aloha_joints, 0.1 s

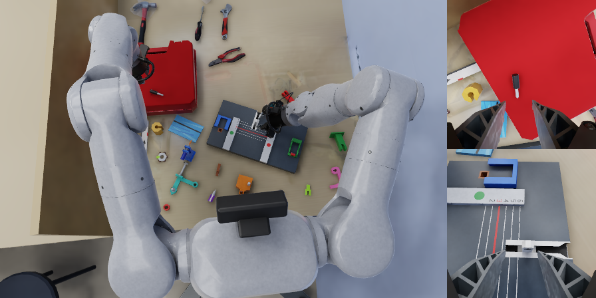R joints 17 -69 -82 -92 101 -19 14, 425 -130 48, 23 51 -83, 91 -41 0, 33. L joints -29 -85 97 -60 107 32 46, 557 251 209, 11 -5 -99, 88 -46 13, 28. Camera 22 50 1057, 30 -3 -95, -10 -99 0
[-0.509, -1.484, 1.691, -1.045, 1.866, 0.551, 0.806, 0.34, 0.304, -1.198, -1.438, -1.610, 1.762, -0.326, 0.248, 0.40]

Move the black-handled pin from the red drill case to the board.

[-0.534, -1.482, 1.689, -1.050, 1.861, 0.556, 0.819, 0.34, 0.347, -1.167, -1.479, -1.598, 1.782, -0.275, 0.304, 0.75]
